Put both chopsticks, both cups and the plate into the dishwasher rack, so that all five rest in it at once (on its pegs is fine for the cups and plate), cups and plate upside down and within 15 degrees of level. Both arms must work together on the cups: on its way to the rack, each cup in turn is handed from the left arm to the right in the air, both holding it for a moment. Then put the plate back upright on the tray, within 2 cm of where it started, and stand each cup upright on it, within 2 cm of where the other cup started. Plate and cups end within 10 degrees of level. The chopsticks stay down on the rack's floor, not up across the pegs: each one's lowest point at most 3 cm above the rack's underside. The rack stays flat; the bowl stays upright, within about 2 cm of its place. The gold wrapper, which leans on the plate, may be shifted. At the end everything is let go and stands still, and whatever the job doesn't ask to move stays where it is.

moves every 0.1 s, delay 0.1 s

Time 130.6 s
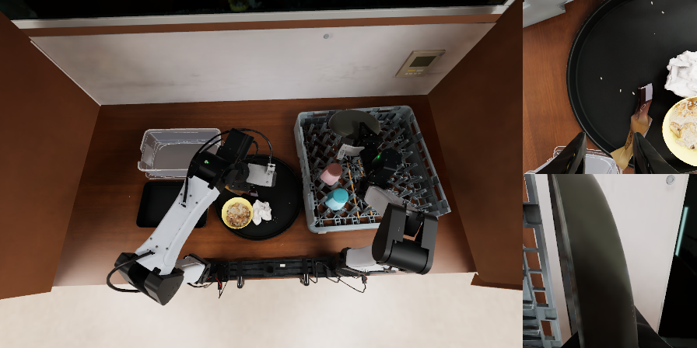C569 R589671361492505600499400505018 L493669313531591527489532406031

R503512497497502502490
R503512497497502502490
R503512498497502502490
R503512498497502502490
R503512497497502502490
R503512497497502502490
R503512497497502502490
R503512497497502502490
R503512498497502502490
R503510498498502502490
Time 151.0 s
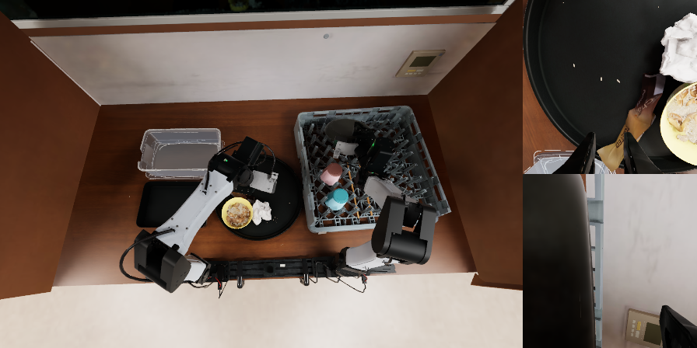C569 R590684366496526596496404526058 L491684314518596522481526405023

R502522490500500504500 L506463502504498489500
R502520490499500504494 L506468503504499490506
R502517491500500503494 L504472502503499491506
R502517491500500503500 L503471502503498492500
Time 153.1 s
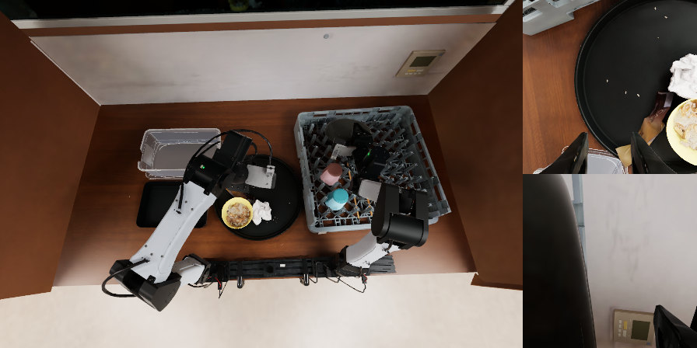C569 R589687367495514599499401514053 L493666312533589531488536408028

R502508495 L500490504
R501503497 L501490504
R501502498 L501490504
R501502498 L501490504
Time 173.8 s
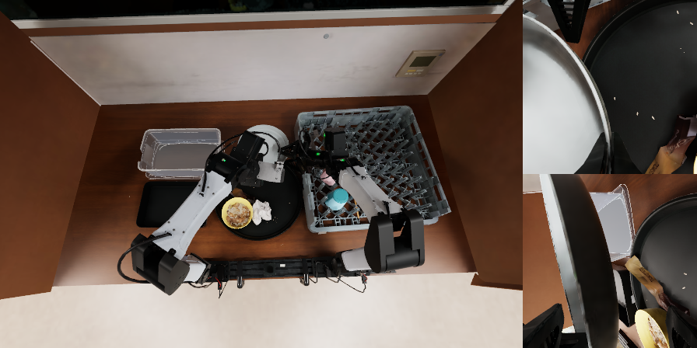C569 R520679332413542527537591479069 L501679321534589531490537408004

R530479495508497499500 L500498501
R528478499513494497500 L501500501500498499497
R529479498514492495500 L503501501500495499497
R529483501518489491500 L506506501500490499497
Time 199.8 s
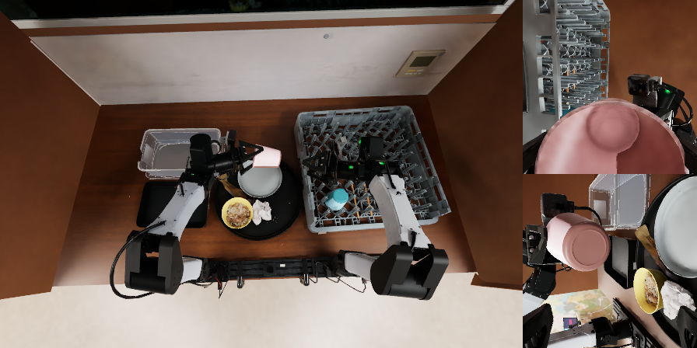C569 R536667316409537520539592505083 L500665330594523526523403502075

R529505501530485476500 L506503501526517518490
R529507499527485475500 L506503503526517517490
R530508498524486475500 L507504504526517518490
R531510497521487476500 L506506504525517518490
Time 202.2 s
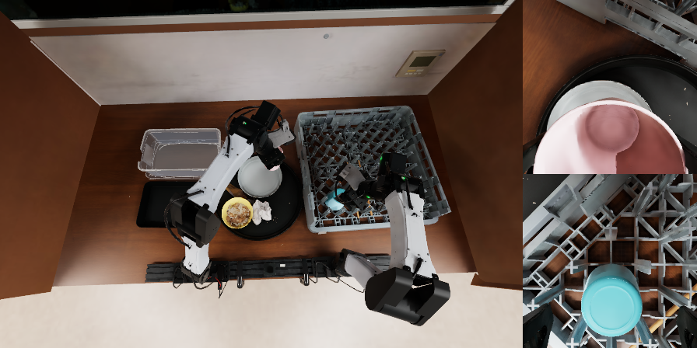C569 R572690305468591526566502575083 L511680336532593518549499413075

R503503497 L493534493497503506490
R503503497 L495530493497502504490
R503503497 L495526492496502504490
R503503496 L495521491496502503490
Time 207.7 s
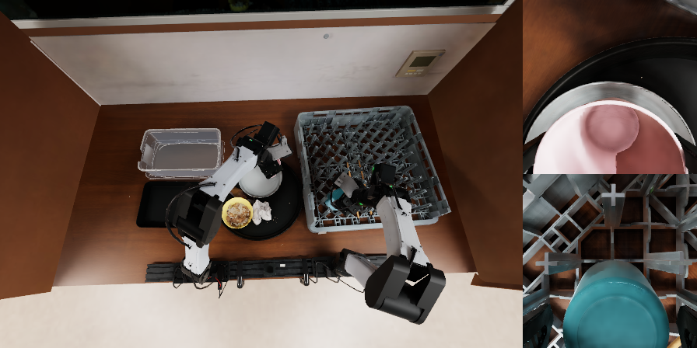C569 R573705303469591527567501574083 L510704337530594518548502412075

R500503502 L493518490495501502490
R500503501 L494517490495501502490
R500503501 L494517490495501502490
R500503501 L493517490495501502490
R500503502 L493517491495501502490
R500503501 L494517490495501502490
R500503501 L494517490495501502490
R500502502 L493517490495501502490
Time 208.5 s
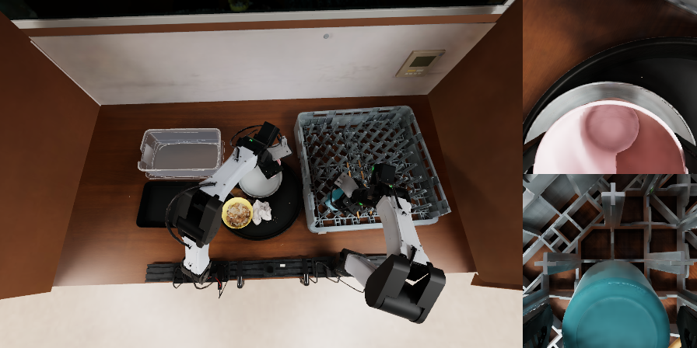C569 R573705304469591526567501574083 L510704337529594518548502412075

R500502502 L493517491495501502490
R500502502 L493516490495501502490
R500502502 L494516490495501502490
R500502502 L494517490495501502490
R500502501 L494516490495501502490
L493517491495501502490
L493517491495501502490
L493516490495501502490
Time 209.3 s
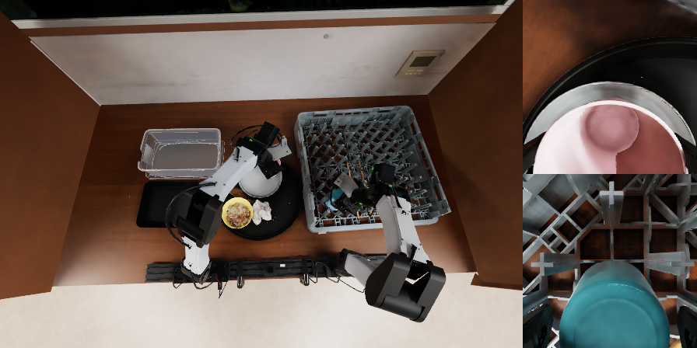C569 R573706304469591526567502575083 L510704337529594518548502412075

L494516490495501502490
L494516490495501502490
L494516490495501502490
L493516491495501502490
L493517491495501502490
L495514492496501502490
L496512492496501502490
L496511493497501501490
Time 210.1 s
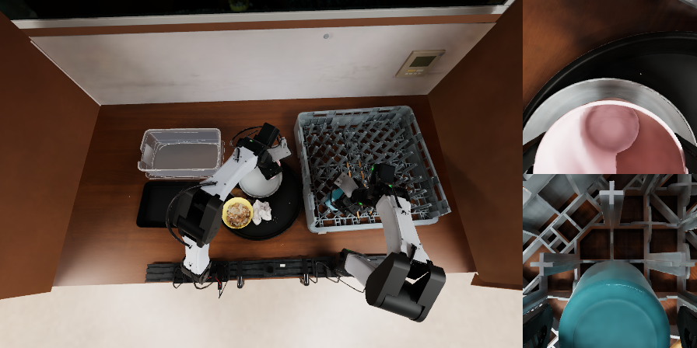C569 R573706304469591526567502575083 L510705336529594517547501412075

L495511493497501501490
L495511493497501501490
L496509494497501501490
L497508494497501501490
L496511492496501501490
L495513491496502502490
L494514490495502502490
L494513490495502502490
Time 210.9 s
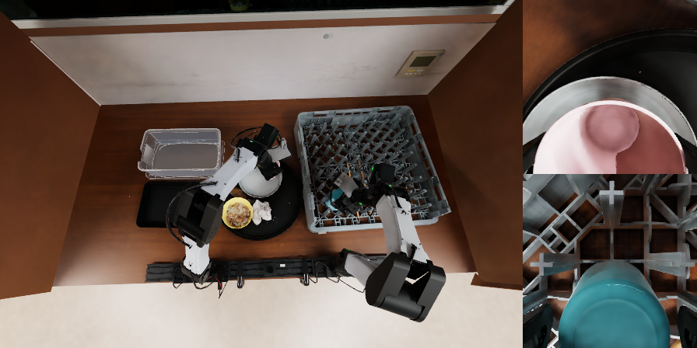C569 R573706304469591526567502575083 L510706335528594516547501412075

L495513491495501502490
L496509493497501501490
L498506495
L497506495
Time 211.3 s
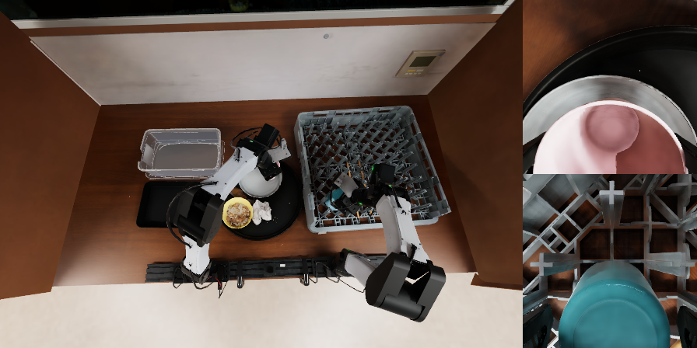C569 R573706304469591526567502575083 L510706335528595516547501411075

L497505495
L497506495
L497506495
L497506496
L497506495
L497506495
L497506496
L497506496
L497505495
L497505495
L497505495
L497506496
L497505496
L498505496
L498505496
L499505496
L499505496
L498505496
L498505497
L498505496
L499505496
L498505496
L498505497
L498505497
L498506495
L498507494
L498507494
L497508494
L498505496
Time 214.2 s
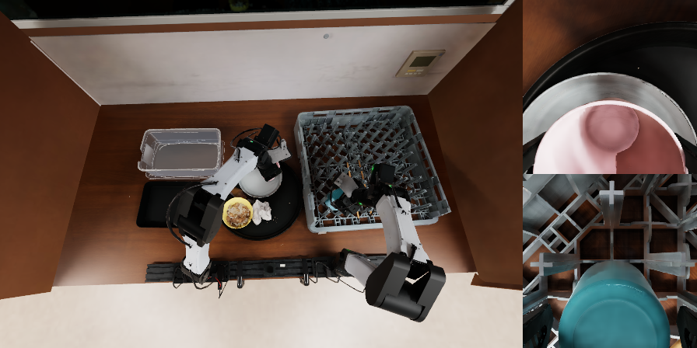C569 R573706304469591526567502575083 L509707335528595515546500411075

L498504497
L499504497
L499503497
L499503497
L499504497
L499503497
L498503497
L498504497
L499503497
L499504497
L499503497
L499503497
L499504497
L499504497
L498504497
L498504497
L499504497
L499504497
L499504497
L499503497
L499504497
L499503497
L499503497
L499503497
L499503497
L499504497
R500500500500500500460 L499503498499500500521
R500499501500500500460 L499503498499500500521
R500499501500500500460 L499503497499500500518
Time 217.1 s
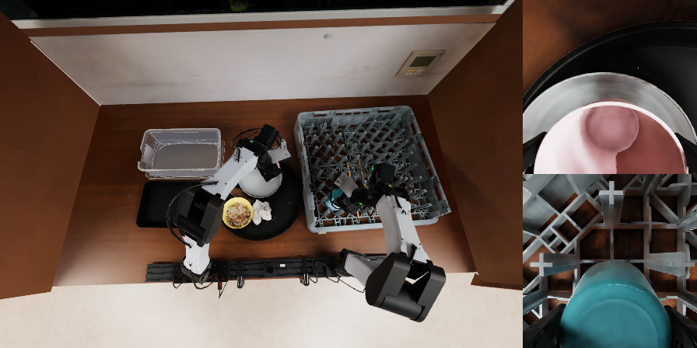C569 R573706304469591526567502575063 L509707335528595515546501411094

R500500500500500500460 L499503497
R500500500500500500460 L499503497
R500500500 L499503497
L499503497
L499503497
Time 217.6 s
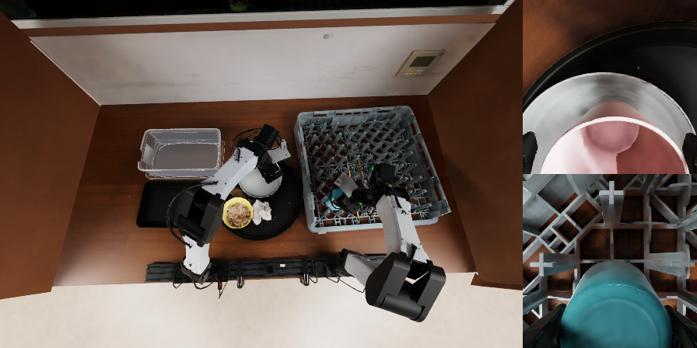C569 R573706304469591526567502575063 L509707334527595515546500411094

R501496502 L500498499
R501492503 L501493501
R501480505 L502481502
R503468508 L504468506
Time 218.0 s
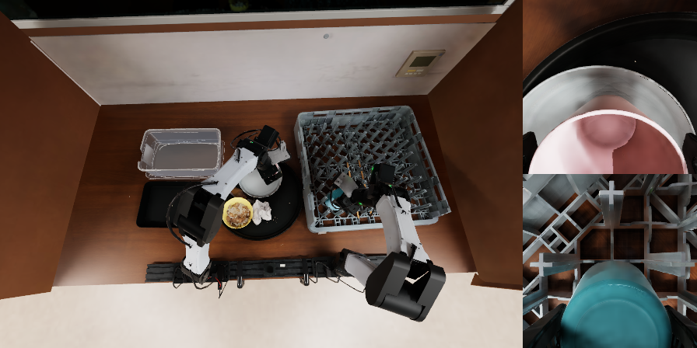C569 R572705303468592524567504575063 L508708332525596511546498411094

R504454512503500499490 L507450512503499497500
R504446513504500498490 L508441514505499496500
R503442512505500498490 L506444511504498493500
R504441510505500498490 L504450508502496491500
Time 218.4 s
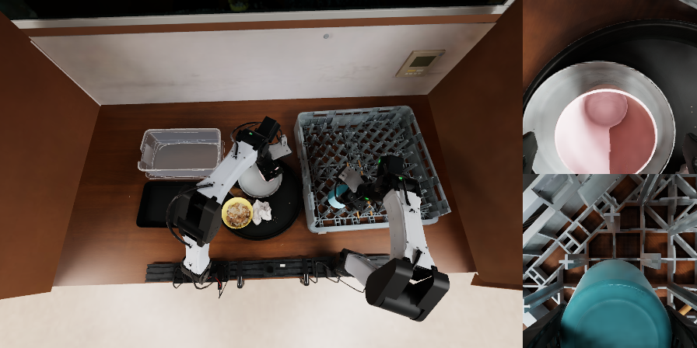C569 R573691304468592523567505574063 L509694333526596510546497411094

R501444509504501500490 L499459503498493487500
R499447509503501501490 L497463502496489483500
R492459510500503506490 L495466498495487480500
R486467511498505511490 L494465493494486478500
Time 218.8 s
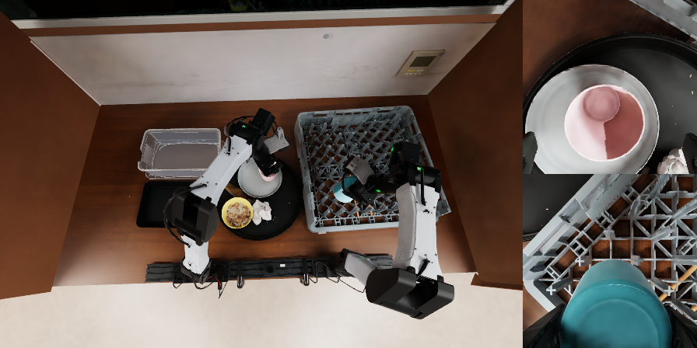C569 R573676306467592524567505574063 L507689333536593506552486416094

R477477512495508516490 L494467489492486476500
R471482513494509520490 L495471488491486476500
R467484513493511523490 L495474488490487476500
R466483512492511524490 L496474487489487476500
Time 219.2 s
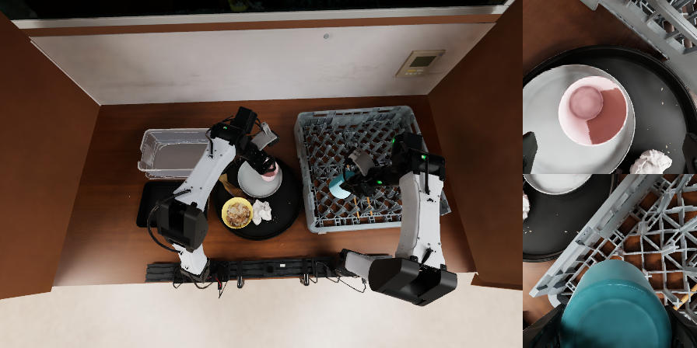C569 R568673309455587520571521567063 L504684330553584505559467426094

R464482512491511525490 L495473488489487476500
R464481513491512526490 L495473487489487476500
R464481513491512526490 L495472487489487476500
R464481512490512526490 L495472486489487476500
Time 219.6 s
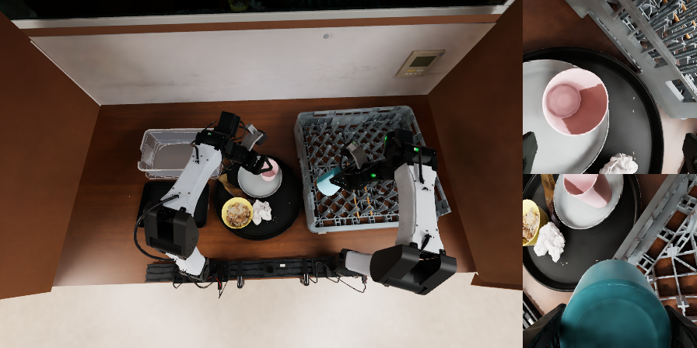C569 R558671311438577517570544556063 L501680328570572505559446440094

R464482512490511526490 L494472486489487477500
R464485510489511527490 L493473486488488477500
R464487508487511528490 L493473487488488477500
R464487507485511528490 L493473487488488476500
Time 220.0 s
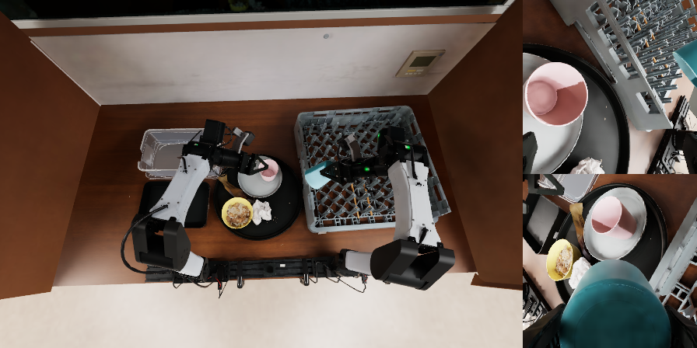C569 R549669316425563520564562545063 L498676325582556509554429454095

R464486506484511528490 L493474485487488476500
R464485504484510528490 L492474484486488476500
R465483501483510529490 L491475484484489477500
R465479499482510529490 L491476484483489477500
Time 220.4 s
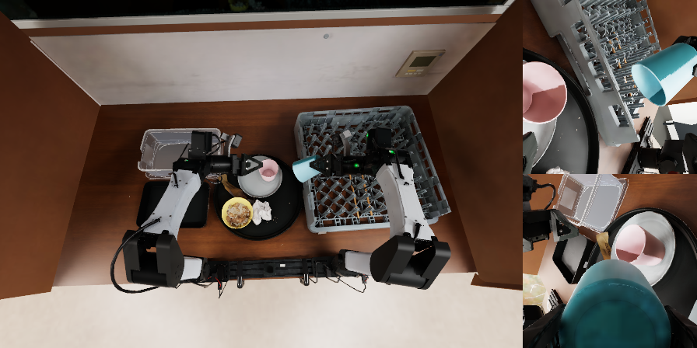C569 R540669322414545525552578535063 L495672323591538518541415467095

R466479496479509529490 L490477484482489477500
R466481494475508529490 L490479483480489477500
R468485494472507529490 L490481483478490477500
R469489494469507529490 L489484483477490477500
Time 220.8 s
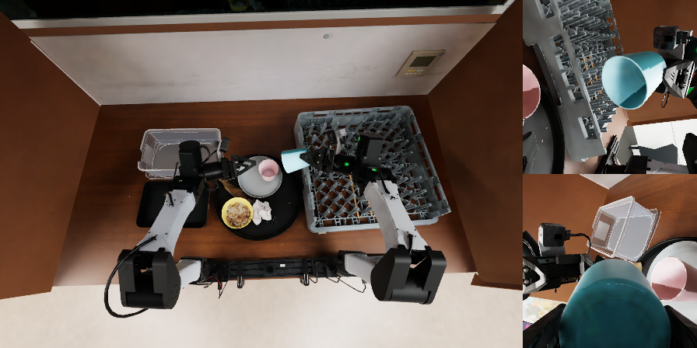C569 R530664326408521533532589531063 L492666320595517528524406476095

R470493494467506527490 L490487485476491478500
R471497497466506525490 L490490487475492480500
R473499501470507520490 L493493491478494484500
R476504505474507515490 L494494495482495489500
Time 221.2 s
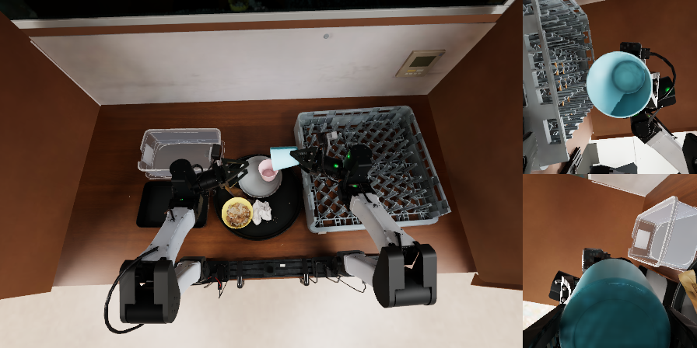C569 R519659324405503533508598516063 L490662316594503534506401491095

R480504507480507510490 L495494498488496492500
R484501508487506506490 L495493500494496495500
R487500507492505504490 L496494501497497497500
R489499506496504502490 L497494501498497499500
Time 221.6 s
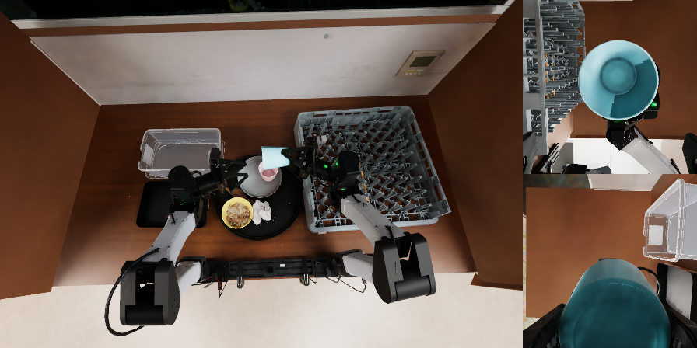C569 R514661325406501535501600500063 L489662315594501534501400502095

R489498504498504501490 L497493502
R490497504499503501490 L497493502501497500500
R490497503499503501490 L497492502502497500500
R490497504 L497492502502497500500
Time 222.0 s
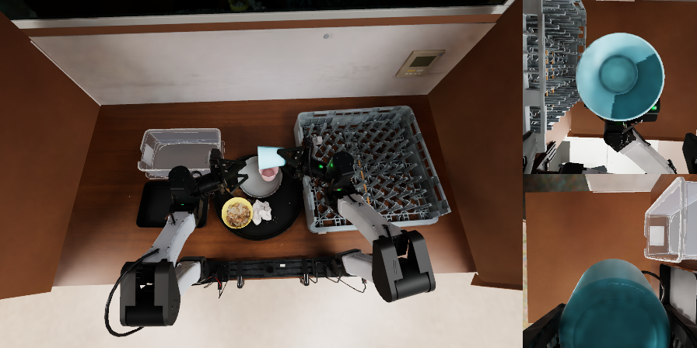C569 R511661325407501536501600498063 L489663315594502534500400504095

R492496504 L497492502502497500500
R495495504 L497492502502497500500
R497494504 L497492503503497500500
R497494503 L497493503503497500500
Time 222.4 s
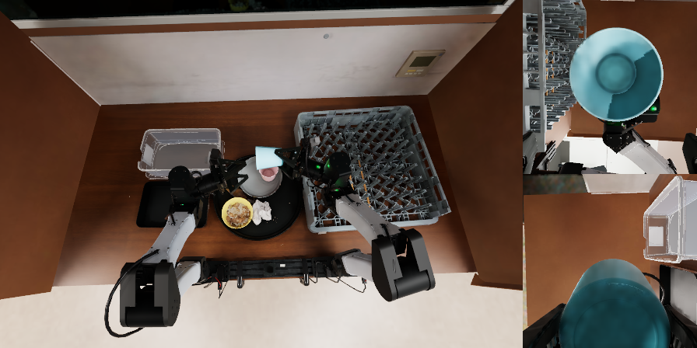C569 R509662325407502537501600497063 L489663315594502534500400504095

R497493503 L497493503502497500500
R496493502 L497493503502497500500
R496493502 L497492503503497500500
R497493502 L497493503503497500500
R497493503 L497493503502497500500
R497493503 L497493503502497500500
R497493503 L497493503503497500500
R497493503 L497492503503497500500
R497493503 L497493503502497500500
R498493503 L497493503502497500500
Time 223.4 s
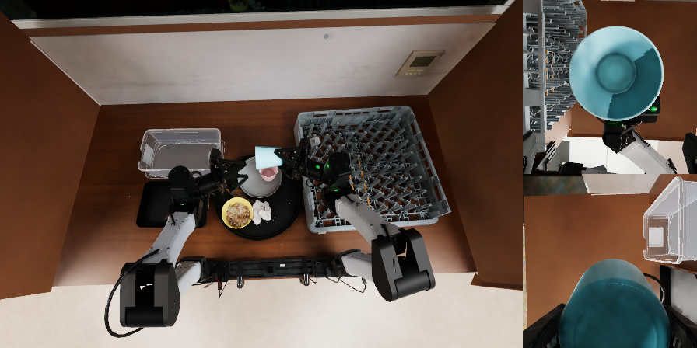C569 R509662325407502538500600496063 L489663315594502534500400504095

R499493502 L497492503503497500500
R499494502 L497492503503497500500
R499494502 L497493503502497500500
R499494501 L497493503502497500500
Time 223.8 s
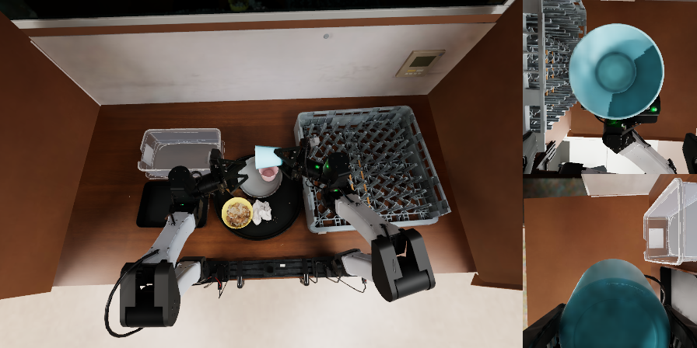C569 R509662325408502538500600496063 L489663315594502534500400504095

R499494501 L497492503503497500500
R499494501 L497492503503497500500
R499494501 L497493503502497500500
R499494501 L497493503502497500500
R499494501 L497493503503497500500
R499495501 L497492503503497500500
R499495501 L497493503502497500500
R499495501 L497493503502497500500
R500495501 L497493503503497500500
R500496501 L497492503503497500500
R500496501 L497493503502497500500
R500496501 L497493503502497500500
R500496501 L500492503503497500500
R500497501 L503491503503497500500
R500498500 L512490505502497500500
R500501500 L520489506503498500500
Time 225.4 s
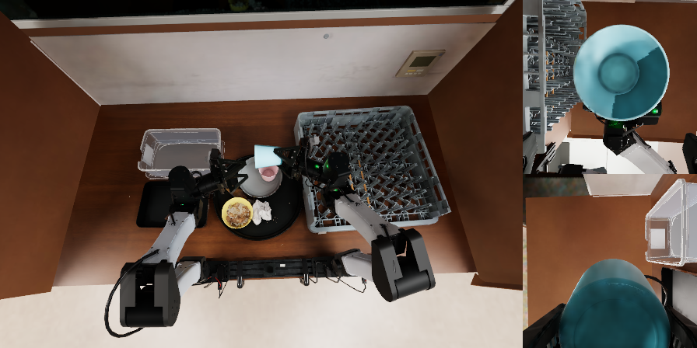C569 R509661325408501538500600497063 L490663315594502535501400504095

L525488512503497499500
R500503499499500500490 L525488519503496499500
R500504499 L515487519502495499500
R500504499 L509484524503495499500
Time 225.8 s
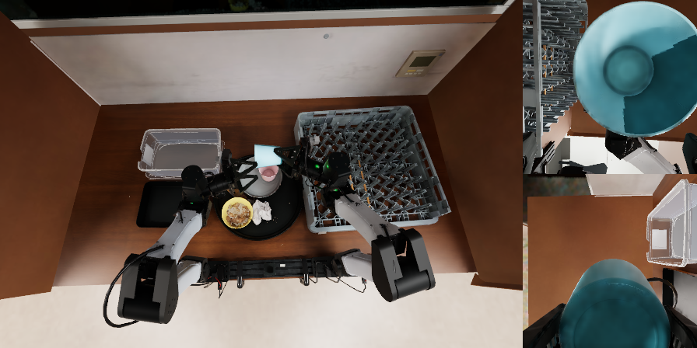C569 R509660326408500538499600498063 L499664316594503533501400506095

R500504499 L507482526505495499500
R500504499 L508484526504496499500
R499504499 L506484519504496499500
R499504497 L503486518504497499500
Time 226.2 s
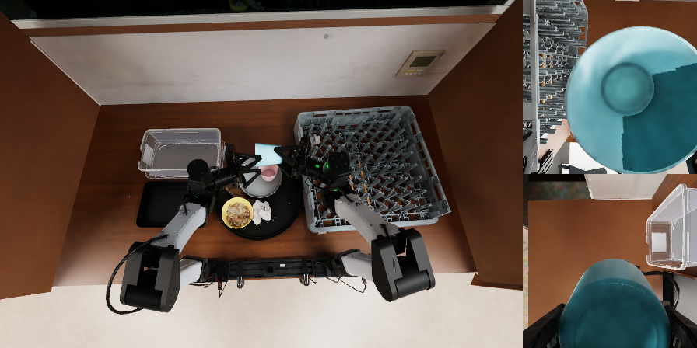C569 R509661327409500540499600498063 L501664321594503534501400505095

R499503497 L502487519504497499500
R499502496 L502487519504497499500
R498502495 L501488518503497499500
R498501494 L501489517503497499500
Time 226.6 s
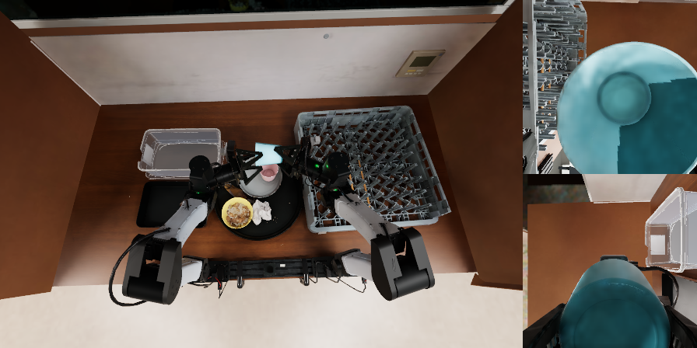C569 R509661327409501542500600497063 L501664324594503534501400505095

R498501494500497499490 L501490518503497499500
R498501493500497499490 L500491518503497499500
R498500493500496500490 L500491515502497499500
R498499493501496500490 L500489512502497499500
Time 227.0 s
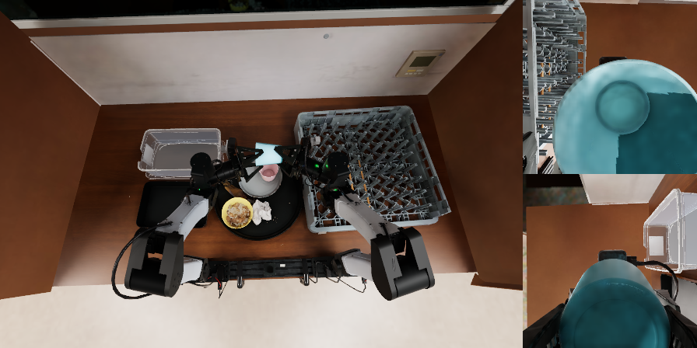C569 R509662328409502542500600496063 L502664326594502534501400504095

R498499493501496500490 L499489510502497499500
R497498493501496500490 L499489510502496499500
R498499493501496500490 L499489510502497499500
R498498493501496500490 L499489510502497499500
R498498493501496500490 L499489510502497499500
R497499493501496500490 L500489510502497499500
R498498493501496500490 L500489510502497499500
R498498494501497500490 L499489508503497499500
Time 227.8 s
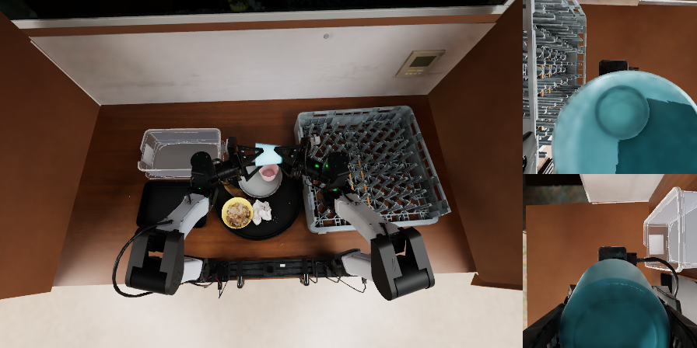C569 R509662327409502541500600496063 L502664327594502535501400504095

R499499495 L499489507503498499500
R499499495 L500489506503498500500
R499499495 L500489506503498500500
R499499495 L500489506503498499500
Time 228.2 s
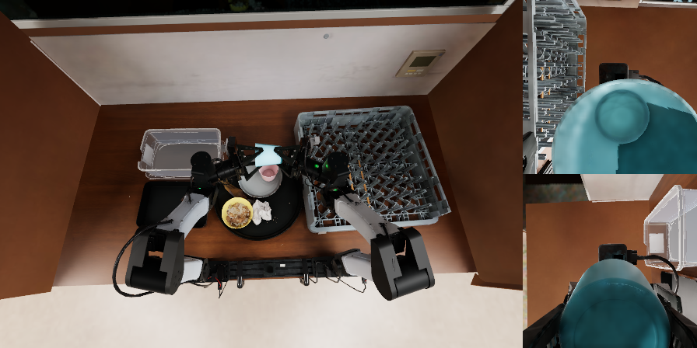C569 R509662327409502541500600496063 L502664327594503535501400505095

R499499495 L500489506503498499500
R499499495 L500489506503498499500
R499499496 L500490505503498500500
R500499497 L500490505503499500500
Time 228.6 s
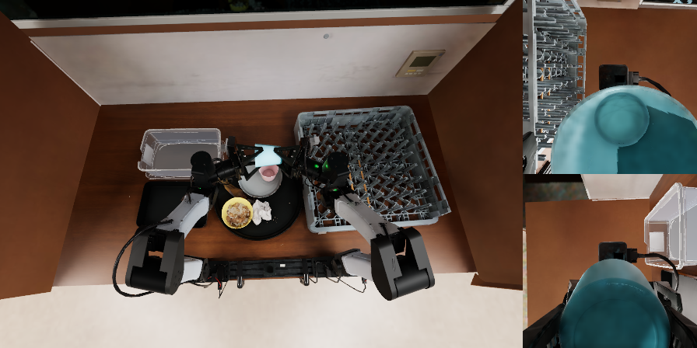C569 R509662326408501540500600496063 L502664328593503536501400505095

R500499498 L500489505503499500500
R500499498 L500489504504499499500
R501499498 L500489504504499499500
R501499498 L500490504504499499500
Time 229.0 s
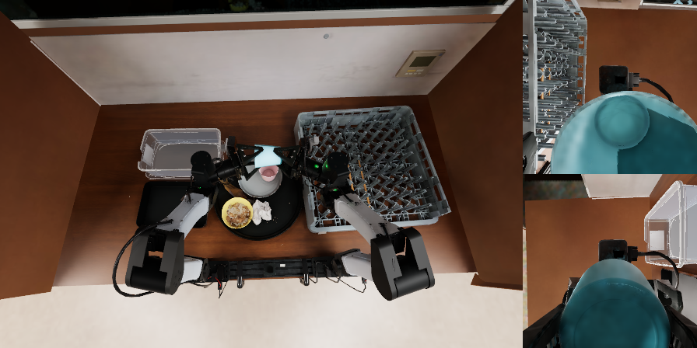C569 R508662326408501539500600496063 L502664328593502536501400504095

R501499498 L500491504
L500491504
L500491504
L500491504
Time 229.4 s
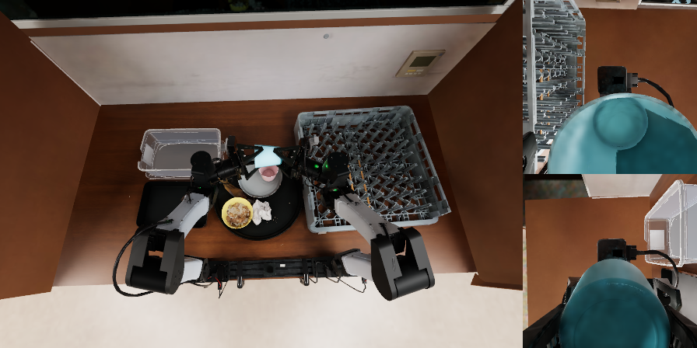C569 R508661326408501539500600496063 L502664328593502536501400504095

L500491504
L500492504
L500493503
R500502500 L500496502
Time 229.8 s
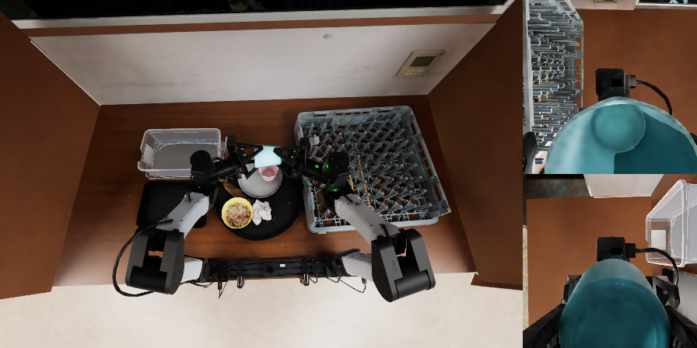C569 R508661326408501539500600497063 L502662329593501536500400502095

R500502500 L500497501
L500497501500499500460
L500497501500499500460
L500499501500500500460
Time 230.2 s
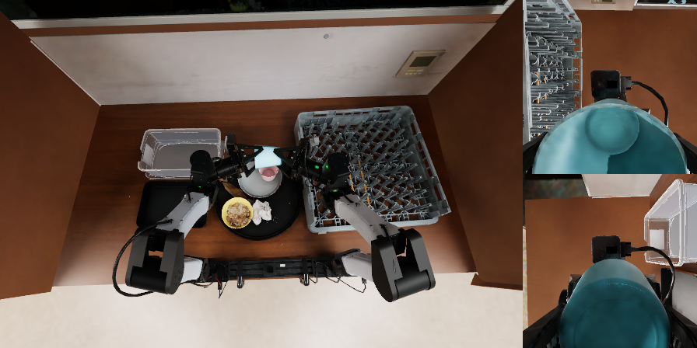C569 R509662325408501539500600496063 L502662329593501536500400502075

L500499501500499500460
L500499501500499500460
hold
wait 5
R500499501500500500521
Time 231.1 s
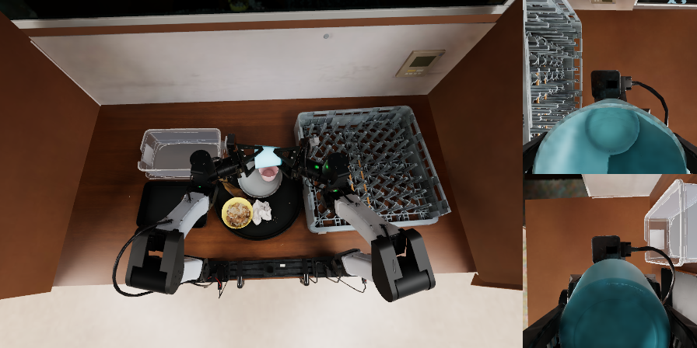C569 R509662325408501539500600496063 L502662329593501536500400502075

R500499501500500500521
R500499501500500500518
L501499498
L501499497
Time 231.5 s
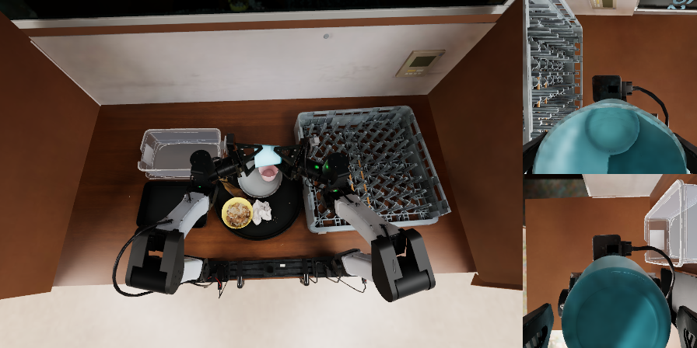C569 R509662325408501539500600497083 L501662330592501539500400502075

L501499497
L501499497
L501499497
R504500501 L501499497
R509499501 L501499497
R521499502 L501499497
R531500502500501499500 L501499498
R536501500501502496500 L499499498
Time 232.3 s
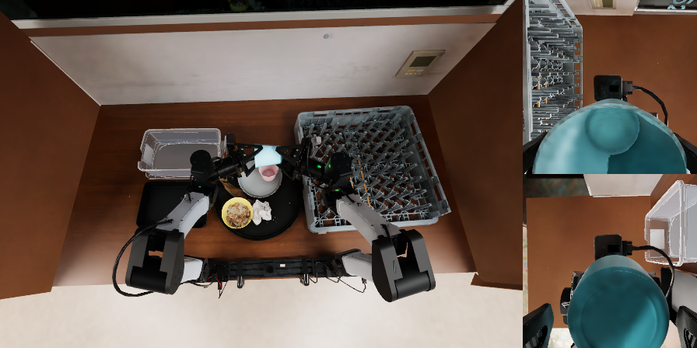C569 R513661326408501540500600497083 L501662330592501539500400502075

R536503495503502494500 L498499498
R531502492508503489500 L494499497501502501490
R526503491511504485500 L491499497501503502490
R521501492515506481500 L489498498504505505490
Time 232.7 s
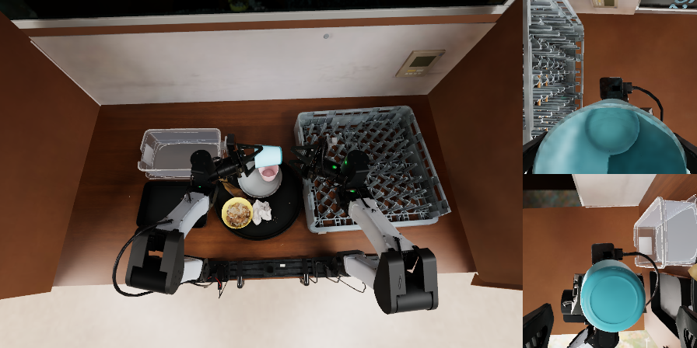C569 R523663324410511543509599494083 L501664329593503537501400505075

R521496495519507479500 L488494499509506508490
R522493500522510477500 L491492499515510512490
R524493503522511476500 L493491498519512515490
R525496504520512476505 L494489498524514517490
